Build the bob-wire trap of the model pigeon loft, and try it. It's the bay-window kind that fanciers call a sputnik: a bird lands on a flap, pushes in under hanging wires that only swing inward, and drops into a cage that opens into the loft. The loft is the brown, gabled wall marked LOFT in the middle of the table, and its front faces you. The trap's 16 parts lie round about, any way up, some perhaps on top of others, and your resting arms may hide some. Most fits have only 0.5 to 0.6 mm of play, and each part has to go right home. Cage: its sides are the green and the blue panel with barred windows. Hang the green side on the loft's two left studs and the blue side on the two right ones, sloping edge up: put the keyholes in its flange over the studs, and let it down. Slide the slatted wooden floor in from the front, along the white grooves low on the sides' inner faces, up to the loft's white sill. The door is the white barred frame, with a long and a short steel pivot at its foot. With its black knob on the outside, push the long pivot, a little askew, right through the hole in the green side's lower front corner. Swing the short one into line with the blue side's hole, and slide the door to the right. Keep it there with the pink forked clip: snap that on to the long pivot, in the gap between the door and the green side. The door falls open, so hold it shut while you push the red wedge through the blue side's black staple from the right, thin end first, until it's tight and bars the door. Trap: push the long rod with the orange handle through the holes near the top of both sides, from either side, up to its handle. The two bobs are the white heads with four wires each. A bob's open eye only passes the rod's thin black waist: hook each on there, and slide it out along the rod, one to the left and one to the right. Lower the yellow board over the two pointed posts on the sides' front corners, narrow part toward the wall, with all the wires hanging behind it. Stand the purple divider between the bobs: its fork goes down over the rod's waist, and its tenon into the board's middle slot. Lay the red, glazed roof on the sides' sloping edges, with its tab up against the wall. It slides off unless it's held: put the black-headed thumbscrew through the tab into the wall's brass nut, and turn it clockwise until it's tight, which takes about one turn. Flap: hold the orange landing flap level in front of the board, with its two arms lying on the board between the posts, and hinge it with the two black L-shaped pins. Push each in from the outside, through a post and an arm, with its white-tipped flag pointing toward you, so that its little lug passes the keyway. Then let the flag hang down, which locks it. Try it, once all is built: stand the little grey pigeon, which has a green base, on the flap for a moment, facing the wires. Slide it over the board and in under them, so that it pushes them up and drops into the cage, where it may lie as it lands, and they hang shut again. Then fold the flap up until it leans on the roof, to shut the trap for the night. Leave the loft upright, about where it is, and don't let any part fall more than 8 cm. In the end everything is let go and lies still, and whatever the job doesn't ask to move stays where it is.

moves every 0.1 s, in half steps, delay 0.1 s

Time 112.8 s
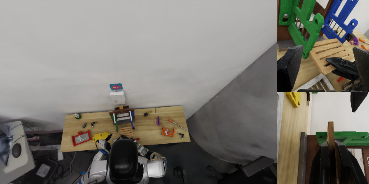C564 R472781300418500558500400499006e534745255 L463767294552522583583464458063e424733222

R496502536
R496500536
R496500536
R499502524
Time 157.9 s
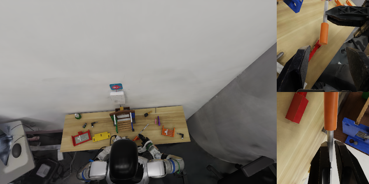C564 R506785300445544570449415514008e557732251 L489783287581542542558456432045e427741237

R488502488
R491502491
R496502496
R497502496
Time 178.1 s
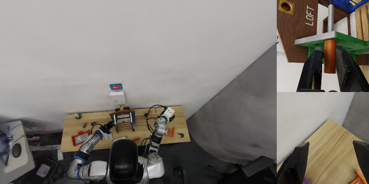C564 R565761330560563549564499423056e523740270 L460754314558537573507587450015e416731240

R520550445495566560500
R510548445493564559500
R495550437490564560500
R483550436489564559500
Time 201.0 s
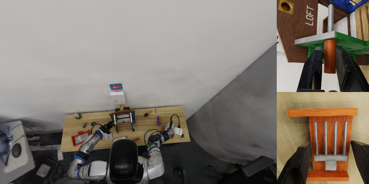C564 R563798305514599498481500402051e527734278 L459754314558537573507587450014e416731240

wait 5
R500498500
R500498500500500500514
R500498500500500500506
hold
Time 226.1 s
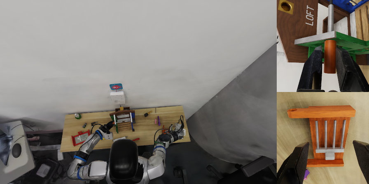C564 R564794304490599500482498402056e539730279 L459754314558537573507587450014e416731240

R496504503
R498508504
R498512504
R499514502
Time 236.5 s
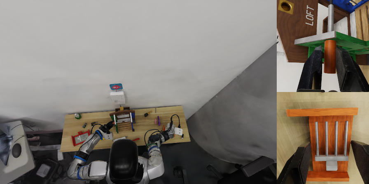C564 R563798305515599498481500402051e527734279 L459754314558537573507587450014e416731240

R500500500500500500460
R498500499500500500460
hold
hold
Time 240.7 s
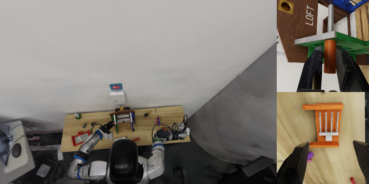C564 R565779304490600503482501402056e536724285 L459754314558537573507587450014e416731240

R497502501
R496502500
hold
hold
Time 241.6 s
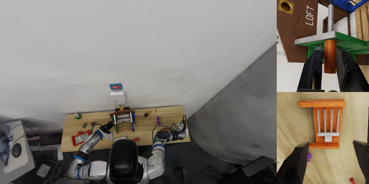C564 R564785305487599502482500402056e537727283 L459754314558537573507587450014e416731240

R504530497
R502532496494498499500
R502528496
R504520497
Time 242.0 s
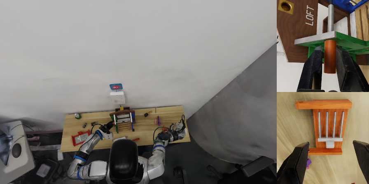C564 R563789305486599501483499401056e539728281 L459754314558537573507587450014e416731240

R504518496
R505518494
R505518494
R505518494
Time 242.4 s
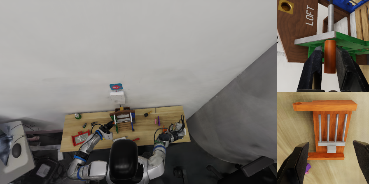C564 R563792305486599501484499401056e540729280 L459754314558537573507587450014e416731240

R505514494
R506508492
R506504492
R506502492
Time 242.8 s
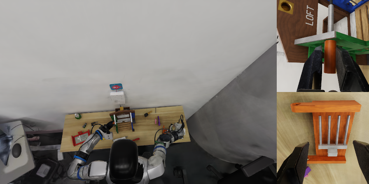C564 R563793306486599501484499401056e541729279 L459754314558537573507587450014e416731240

R506502492
R507502490
R506502492
R504502496
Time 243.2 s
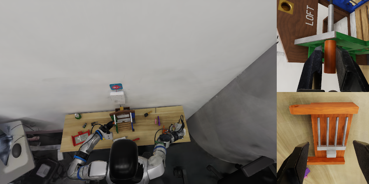C564 R563794305487599500483498401056e541729279 L459754314558537573507587450014e416731240

hold
hold
hold
hold
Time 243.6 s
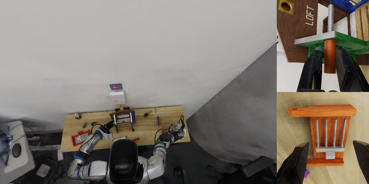C564 R564794305487599500483498401056e540729279 L459754314558537573507587450014e416731240

hold
R500500500501502498500
R500500500503502495500
R503500499503502495500
R498502504
R500506504504500497500
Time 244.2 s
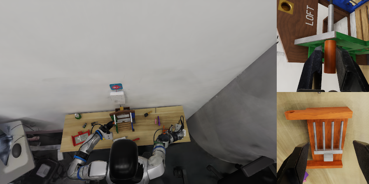C564 R564794304490600501482499402056e539730279 L459754314558537573507587450014e416731240

R496512504
R497516501
R496514503
R495514502
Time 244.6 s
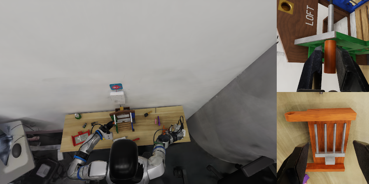C564 R564796304490600502482500402056e540731278 L459754314558537573507587450014e416731240

R497514501
R499514502
R498508504
hold
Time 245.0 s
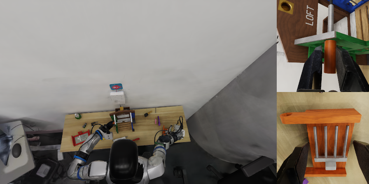C564 R564798305491600502481500402056e541731277 L459754314558537573507587450014e416731240

hold
hold
R498500499500500500460
R498500499500500500460
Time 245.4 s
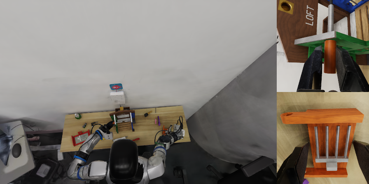C564 R563798305491600502482500402051e541731277 L459754314558537573507587450014e416731240

R500500500500500500460
R497500501499500502460
R497502501499500502460
hold
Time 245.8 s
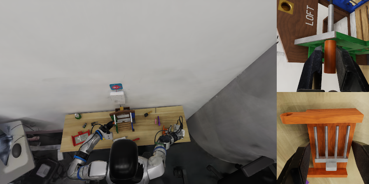C564 R563798305491600502482500402051e541731277 L459754314558537573507587450014e416731240

hold
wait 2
R501498498
R498498499
R501498498500500500514
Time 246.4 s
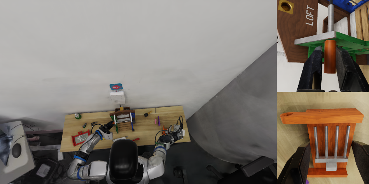C564 R564798305491600502481500402051e541731277 L459754314558537573507587450014e416731240

R497498501500500500506
hold
hold
R498496504
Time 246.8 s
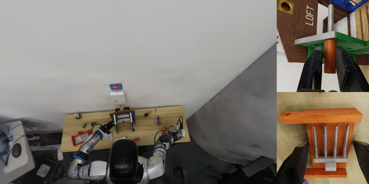C564 R564798304491600502481500402056e541731277 L459754314558537573507587450014e416731240

R498498504
hold
R501484503499498502500
R504468502
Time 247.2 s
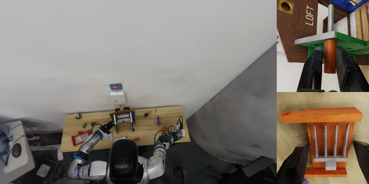C564 R563798305491600501482500402056e540730278 L459754314558537573507587450014e416731240

R505454498498498504500
R505450498
R505454498500500504500
R505458498500500504500
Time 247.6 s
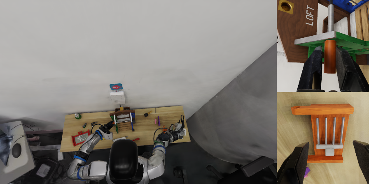C564 R564789305488599499483497402056e539728281 L459754314558537573507587450014e416731240

R503474499
R506486501
R504496502
R503496504
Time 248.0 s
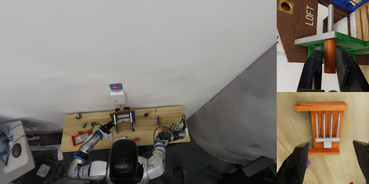C564 R565787304487599499483497402056e539727282 L459754314558537573507587450014e416731240

R503496504
R502496505
R502498505
hold
hold
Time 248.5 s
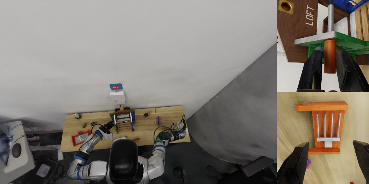C564 R564786305487599500483497401056e539727282 L459754314558537573507587450014e416731240

hold
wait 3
R503498490492502489500
R503498481487504478500
R491482487487504462500
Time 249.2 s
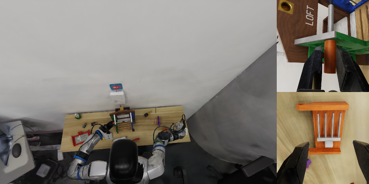C564 R563786304494600496482495402056e532728283 L459754314558537573507587450014e416731240

R489460495493504452500
R488452505501502458500
R498452508507502468500
R504468504504502482500
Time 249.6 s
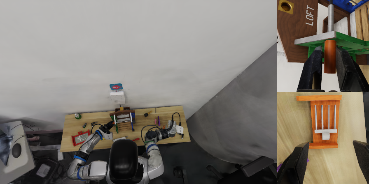C564 R559780305514599497481499402056e520728284 L459754314558537573507587450014e416731240

R504484502500500491500
R503494499
hold
hold
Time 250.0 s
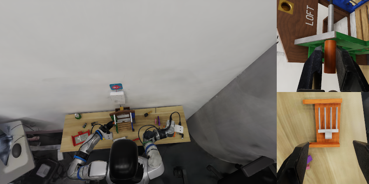C564 R560779305516599497481500402056e518728284 L459754314558537573507587450014e416731240

hold
hold
hold
hold
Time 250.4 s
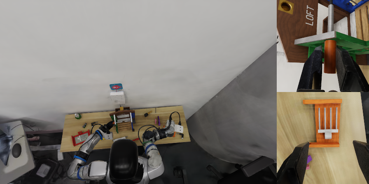C564 R560779305516599496482499402056e518728284 L459754314558537573507587450014e416731240

hold
R504524500501500503500
R509542500
R510542498
R508538497501500503500
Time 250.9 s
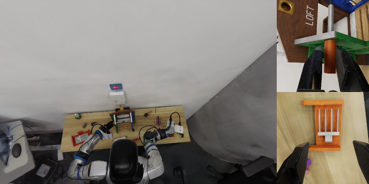C564 R561784305515599497482499402056e520730283 L459754314558537573507587450014e416731240

R508534497
R508536497
R505530498501500503500
R506524496
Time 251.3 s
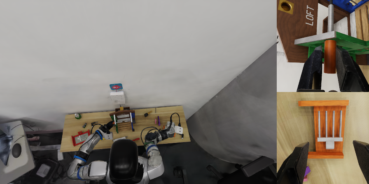C564 R562789305514599498482500402056e522732281 L459754314558537573507587450014e416731240

R504522496
R505522494
R505522494
R507520495
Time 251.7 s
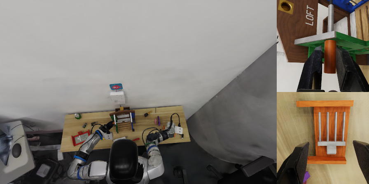C564 R562793306514599498483501402056e524732280 L459754314558537573507587450014e416731240

R505516494
R505510494
R504506493
R504504493
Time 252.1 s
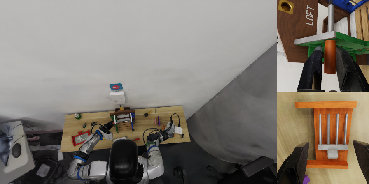C564 R562794306514599498483501402056e525733280 L459754314558537573507587450014e416731240

R504504493
R504504491
R503504495
R502502496
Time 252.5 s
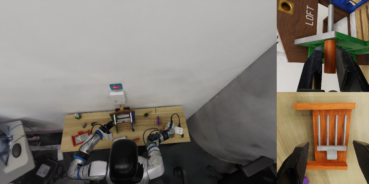C564 R563794305514599498482500402056e525733280 L459754314558537573507587450014e416731240

hold
hold
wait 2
R503502499
R504504497500502500500
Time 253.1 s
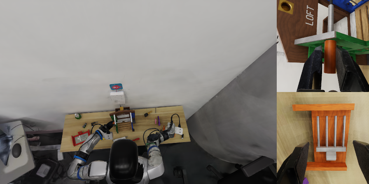C564 R563794305514599498482500402056e525733280 L459754314558537573507587450014e416731240

R504508497
R503514499
R502512501
R502512501
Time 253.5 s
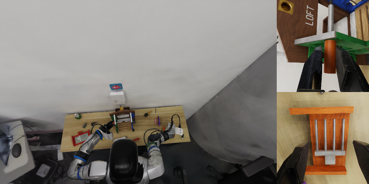C564 R563796304514599498481500402056e527734279 L459754314558537573507587450014e416731240

R501512503
R502512501
R501506503
hold
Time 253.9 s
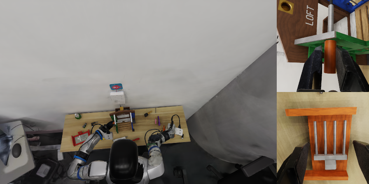C564 R563798304513599498481500402056e527734279 L459754314558537573507587450014e416731240

hold
hold
R502498501499498497460
R502498501499498497460
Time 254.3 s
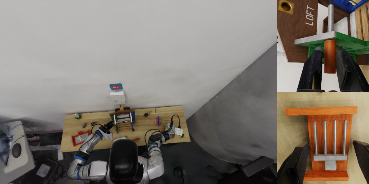C564 R564798305514599497481500402051e527734279 L459754314558537573507587450014e416731240

R502500501501500498460
R500500500500500500460
R498500499500500500460
R498500499
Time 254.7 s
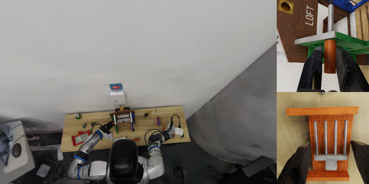C564 R564798305515599498481500402051e527734279 L459754314558537573507587450014e416731240

hold
hold
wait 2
R497498501
R499498502500500500514
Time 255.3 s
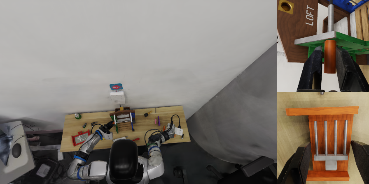C564 R564798305515599498481500402051e527734279 L459754314558537573507587450014e416731240

R500498500500500500506
hold
hold
hold
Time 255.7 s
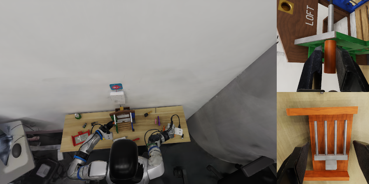C564 R564798304515599498482500402056e527734279 L459754314558537573507587450014e416731240

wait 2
R496484503
R495468502
R493454501
R489454499
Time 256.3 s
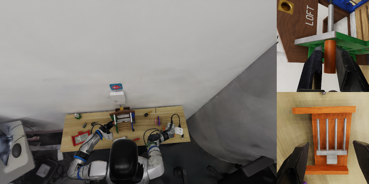C564 R563792305516599497482500402056e524732280 L459754314558537573507587450014e416731240

R489456499503500504500
R489460499
R491476500
R494490499
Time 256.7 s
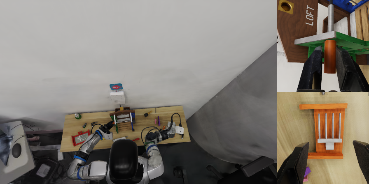C564 R562786305515599498482500402056e522731282 L459754314558537573507587450014e416731240

R497500501
R496500503
R496502504
R496502504
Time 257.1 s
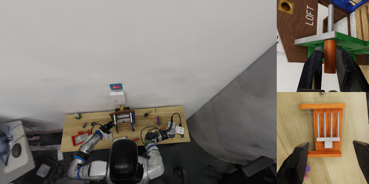C564 R562786305515599498482501402056e522731282 L459754314558537573507587450014e416731240

R496502504
hold
hold
hold
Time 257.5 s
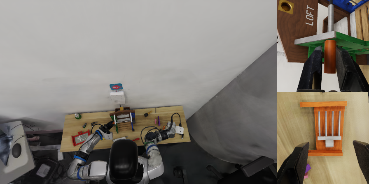C564 R562786305514599498482501402056e522731282 L459754314558537573507587450014e416731240

L500500500500500500514
L500500500500500500511
L501498498500500500509
L504498497
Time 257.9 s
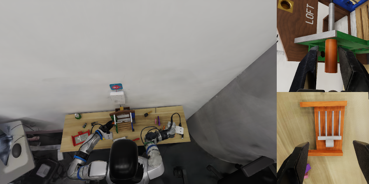C564 R562786305514599498482501402056e521731282 L459754314557537573507586450024e416731240

hold
hold
L496496491
L492494485
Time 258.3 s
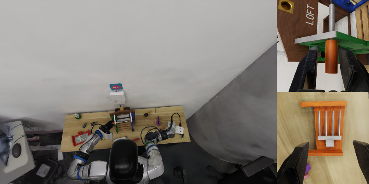C564 R562786305514599498482501402056e521731282 L459754314557537573507586450024e415731239

L490490484
L494486490
L494488490
L492490489
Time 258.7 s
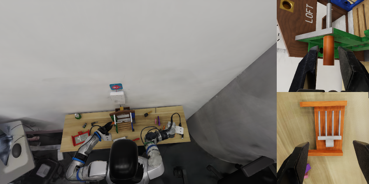C564 R562786305514599498482501402056e521731282 L457753311557538573506587450024e415729237

L490490488
L492490489
L496492494
L501494498
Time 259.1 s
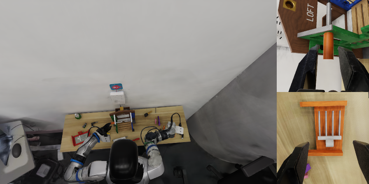C564 R562786305514599498482501402056e521731282 L456752310557538573506587450024e414727236

hold
hold
hold
hold
R504500509503488495494
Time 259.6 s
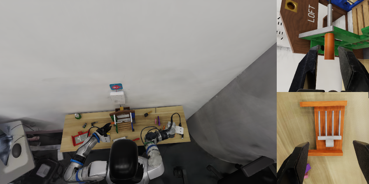C564 R562786305514599498482501402056e522731282 L456752309558537573507587451024e414727235

R510498521506474487494
R514500540512450477500
R514500554515432470500
R513502560517420466500
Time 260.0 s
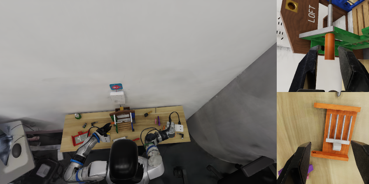C564 R564787310523597510505509401051e523734279 L456752309558537573507587450024e414727235

R509502563518414464500
R510504556517412466500
R509504554514410467500
R513500542511412465500
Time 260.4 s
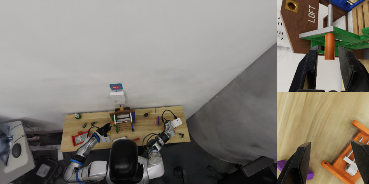C564 R567788319530589535556513418051e530739271 L456752310558537573507587450024e414727235

R516502530508412466500
R510500521504412469500
R507498513500412469500
R509488504497414470500
